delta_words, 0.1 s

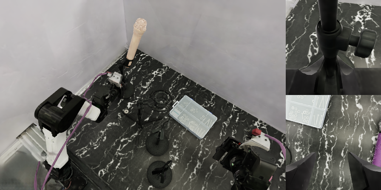R 313 657 126, 27 66 70, 88 12 -46, 59. L -95 785 510, 48 13 87, 88 -1 -48, 14. Camera 853, 0 87 49, 100 0 0

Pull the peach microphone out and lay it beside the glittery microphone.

R left 41 up 30 away 10 tipaway 8 ccw 2 tipleft 1 open 1 L right 2 down 1 away 1 tipaway 0 close 14
